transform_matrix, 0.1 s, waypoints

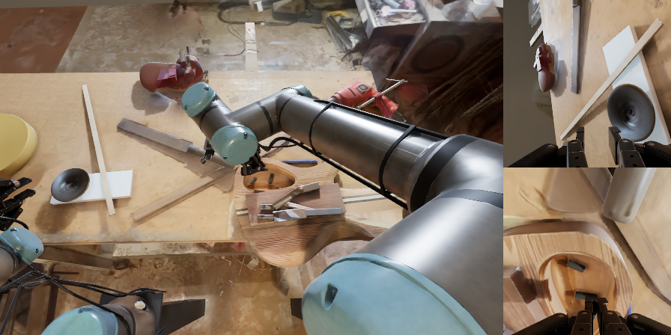R 416 -40 83, -6 -46 -88, 99 -14 0, 9. L 320 552 166, 80 -18 -57, -56 13 -82, 30. Camera 77 1 757, 45 -2 -90, -1 -100 1
right matrix: 0.123 0.991 -0.060 0.416 0.876 -0.137 -0.462 -0.040 -0.466 0.005 -0.885 0.083; gripper: 0.009
left matrix: -0.225 -0.556 0.800 0.320 -0.974 0.131 -0.182 0.552 -0.004 -0.820 -0.572 0.166; gripper: 0.030

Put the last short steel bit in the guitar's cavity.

right matrix: 0.043 0.999 -0.026 0.399 0.876 -0.051 -0.479 -0.039 -0.480 -0.002 -0.877 0.081; gripper: 0.000
left matrix: -0.223 -0.558 0.799 0.320 -0.975 0.128 -0.183 0.552 0.000 -0.820 -0.573 0.166
